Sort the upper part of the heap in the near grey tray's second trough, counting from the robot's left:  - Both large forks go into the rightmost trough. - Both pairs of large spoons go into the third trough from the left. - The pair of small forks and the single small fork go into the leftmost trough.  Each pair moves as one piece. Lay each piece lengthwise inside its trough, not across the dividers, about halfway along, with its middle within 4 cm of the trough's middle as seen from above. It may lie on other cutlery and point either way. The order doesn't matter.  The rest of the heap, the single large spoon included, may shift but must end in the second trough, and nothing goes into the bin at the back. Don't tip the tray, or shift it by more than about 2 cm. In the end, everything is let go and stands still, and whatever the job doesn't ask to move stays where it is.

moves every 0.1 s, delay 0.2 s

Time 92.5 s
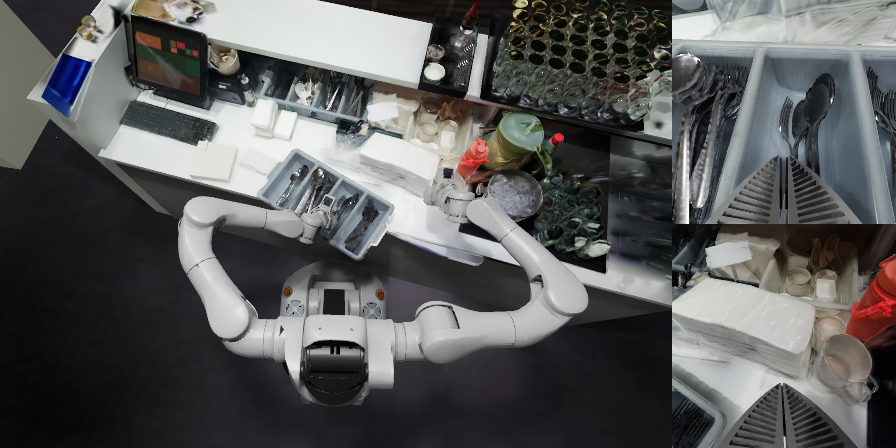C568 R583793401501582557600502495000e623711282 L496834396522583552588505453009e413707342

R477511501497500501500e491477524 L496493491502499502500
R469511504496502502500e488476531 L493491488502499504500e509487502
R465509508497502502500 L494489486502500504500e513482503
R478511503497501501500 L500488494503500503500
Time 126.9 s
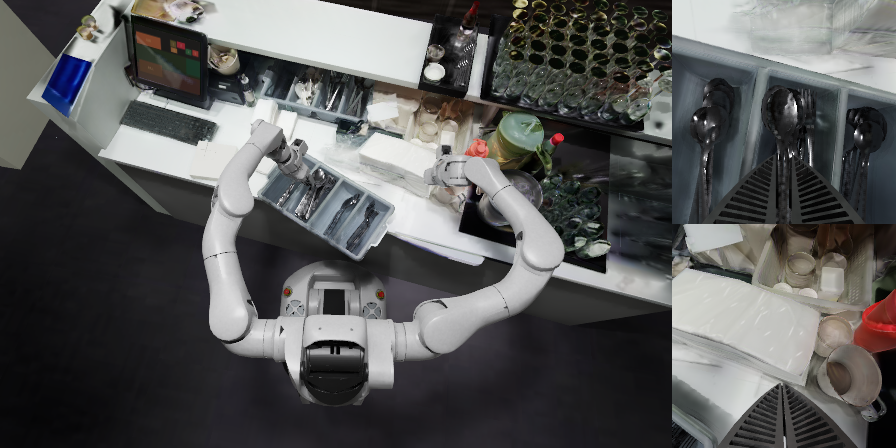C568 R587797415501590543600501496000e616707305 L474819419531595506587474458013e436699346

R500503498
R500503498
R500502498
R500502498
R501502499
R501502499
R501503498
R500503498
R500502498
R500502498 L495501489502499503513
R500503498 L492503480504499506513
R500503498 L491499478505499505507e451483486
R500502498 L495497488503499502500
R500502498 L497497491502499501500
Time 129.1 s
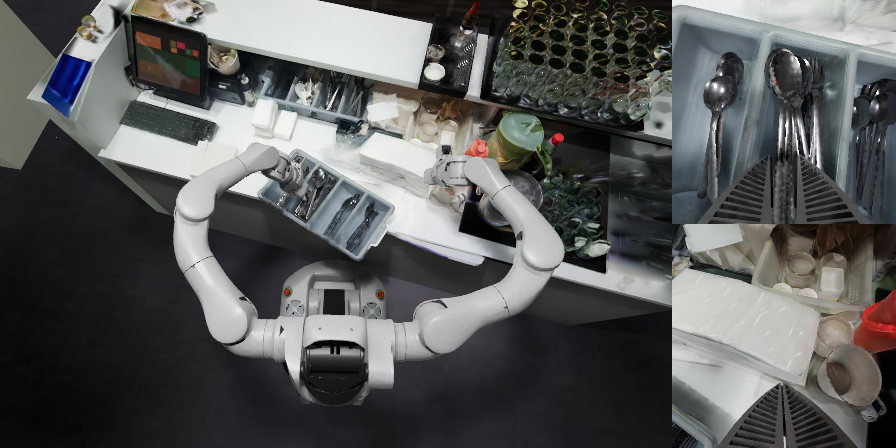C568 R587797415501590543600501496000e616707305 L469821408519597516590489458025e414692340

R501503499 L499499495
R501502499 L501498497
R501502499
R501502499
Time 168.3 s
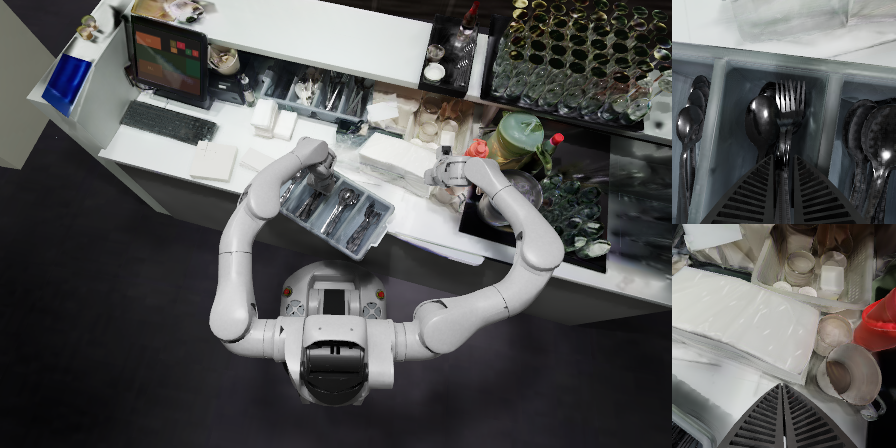C568 R588798414501591542600501496000e616707305 L485829415497599515590509457018e453701345

hold
hold
hold
L501501501
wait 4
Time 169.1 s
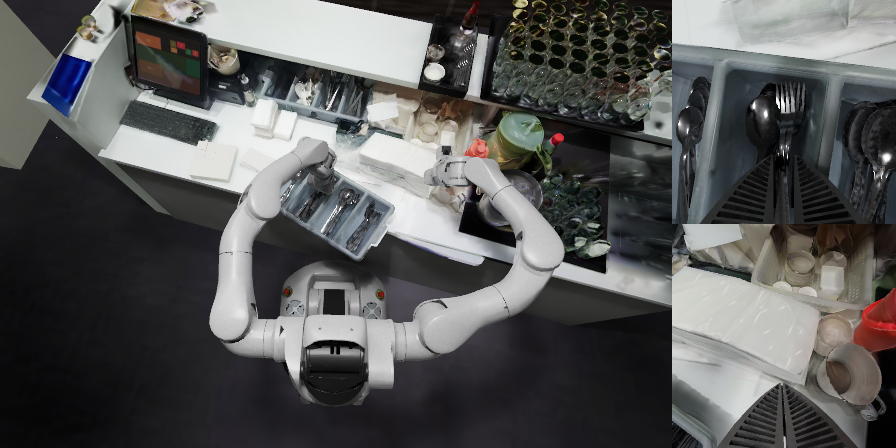C568 R588798414501591542600501496000e616707305 L485829415497599516590509457018e453702345

hold
L500501500500500500495
L500501500500500500495
L501500499500500500493
L502500498499500500494
L502500498499500500494
L501501499500500500495
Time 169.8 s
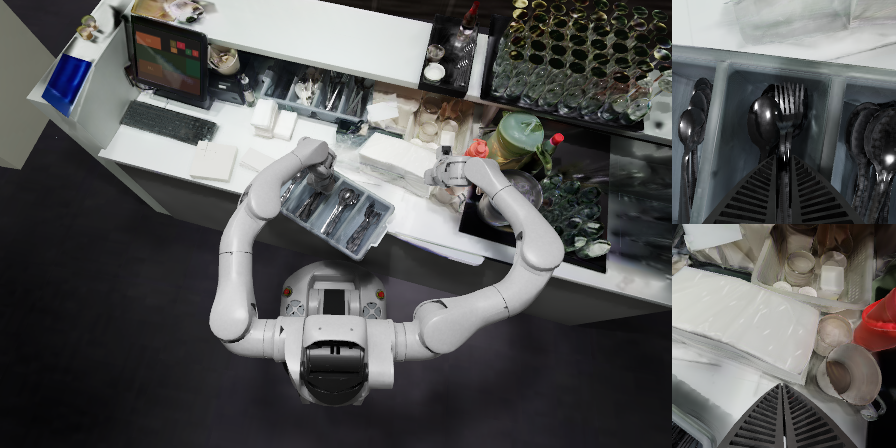C568 R588798414501591542600501496000e616707305 L485829416497599516590510457012e454702345

L501501499500500500495
L501501499500500500495
L501501499499500499505
L501496499
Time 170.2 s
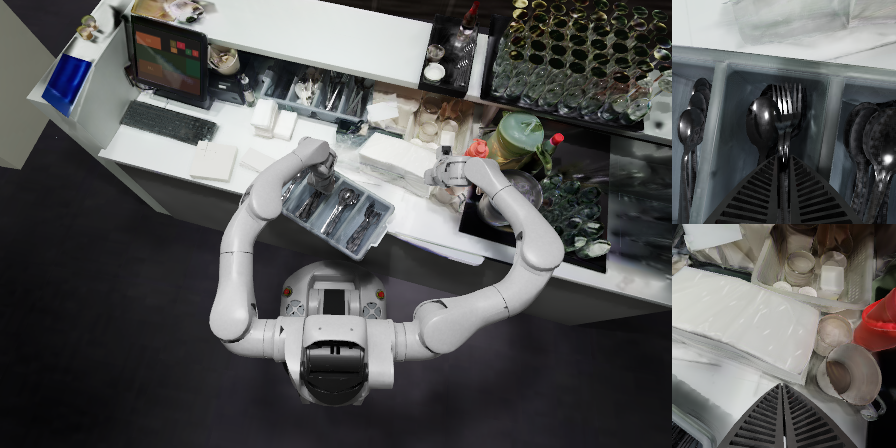C568 R588798414501591542600501496000e616707305 L485829416497599516590510457010e454702345

L501493499
L501485499
L500478499
L500471499
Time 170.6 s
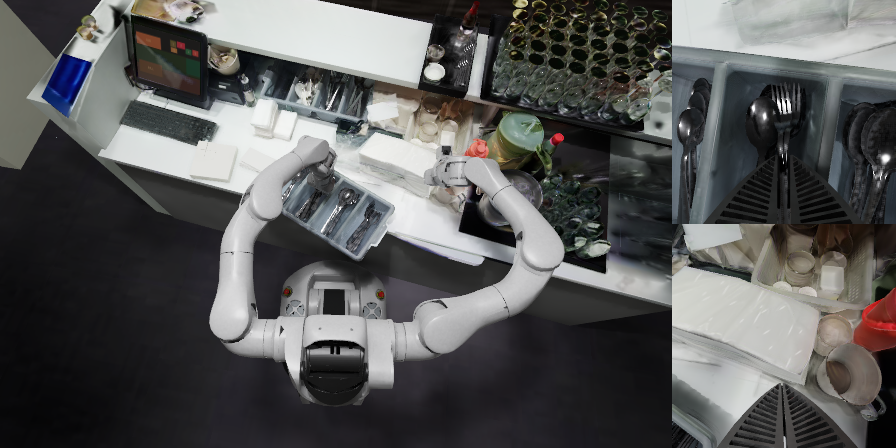C568 R588798414501591542600501496000e616707305 L485828416497599515590509457009e454701345

L500466499
L500477499
L499490500
L500497498
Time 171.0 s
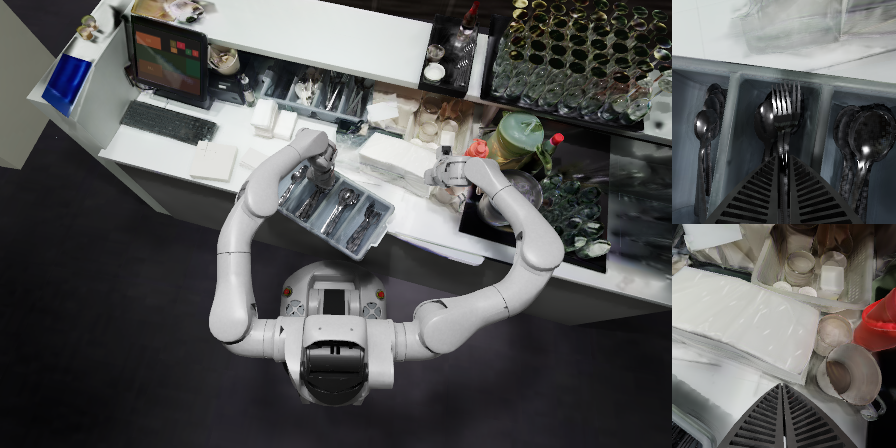C568 R588798414501591542600501496000e616707305 L485818416497599516590509457009e453696345

L500498498
L500498498
L500498499
L501498499
L501498499
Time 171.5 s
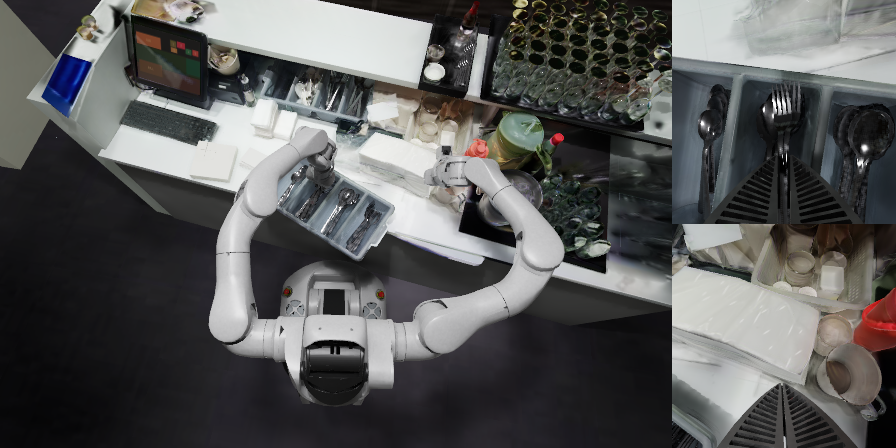C568 R588798414501591542600501496000e616707305 L485817416497599515590509457009e453695344

L501498499
L501498498
L501498498
L501498498
L501498499
L501498499
L487498504502502498500
L473498509504504495500
L470497512504503494500
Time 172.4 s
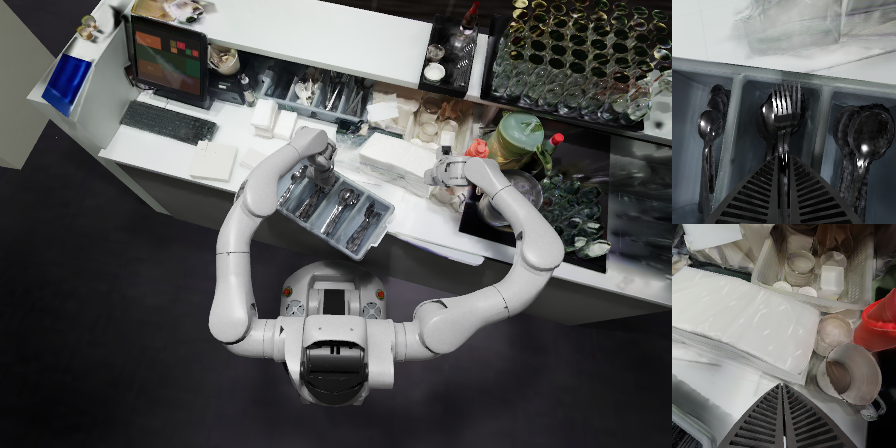C568 R588798414501591542600501496000e616707305 L484817416498599516589509456009e451694344

L470496512504502494500
L468497512504503494500
L470497511504502494500
L470497510504502494500
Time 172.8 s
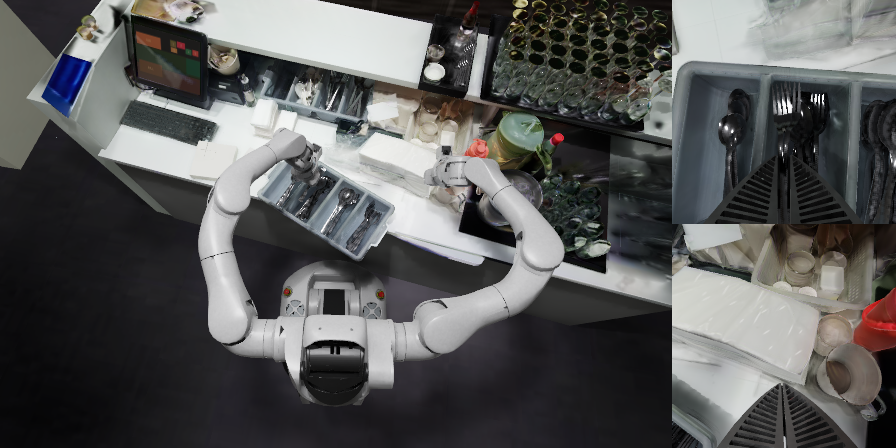C568 R588798414501591542600501496000e616707305 L472817421506598521587505451009e434691344

L467498512504503494500
L469498511504503495500
L474508509504502495500e471511492
L478515508503502495500e475516494
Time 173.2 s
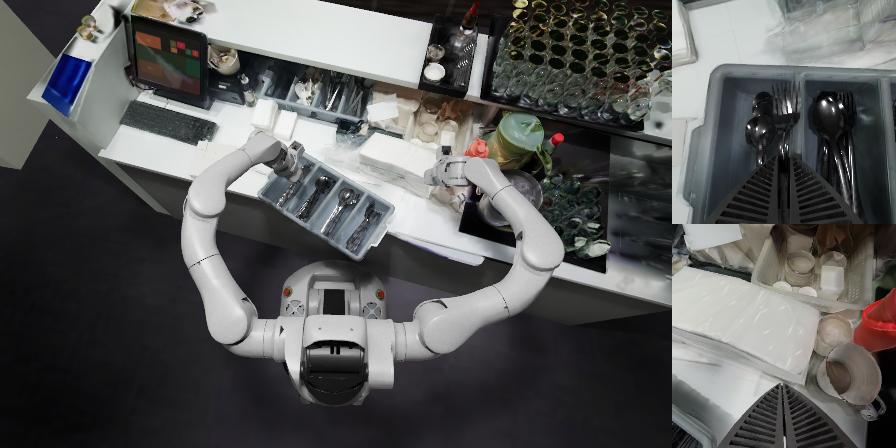C568 R588798414501591542600501496000e616707305 L460818426515596526585501447009e420691342

L479520504502502496500
L489518503
L496517501
L499515500
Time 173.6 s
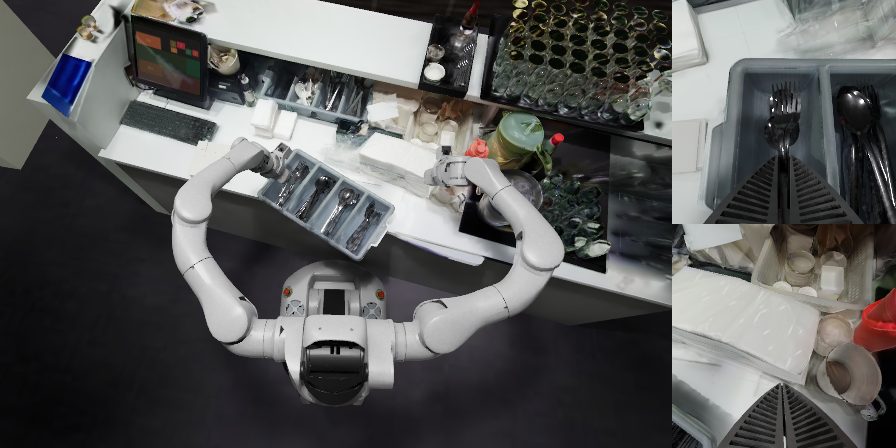C568 R588798414501591542600501496000e616707305 L452824429521593529583499444009e412696341

L499512500
L499509501
L499507501
L500506501
